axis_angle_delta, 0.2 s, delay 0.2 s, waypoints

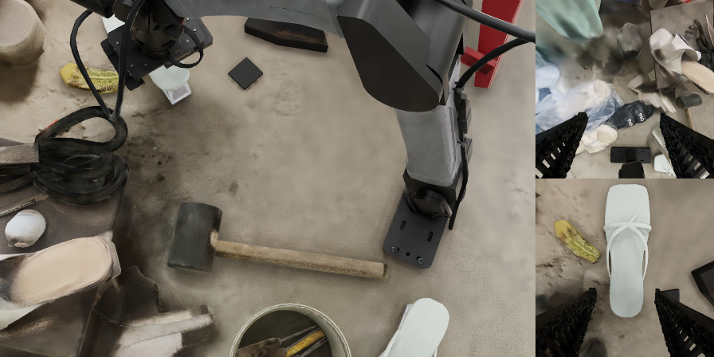R 415 -243 83, 19 -12 -97, -55 -84 -1, 78. L 268 273 313, 48 0 -88, 1 -100 1, 94. Camera 148 27 761, 9 -24 -97, -92 -40 1

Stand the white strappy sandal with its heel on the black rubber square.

right position: -0.5 0.0 -3.4; rotation: 0.14 0.96 0.25 2.0; gripper: 7.7
left position: 0.0 0.0 0.0
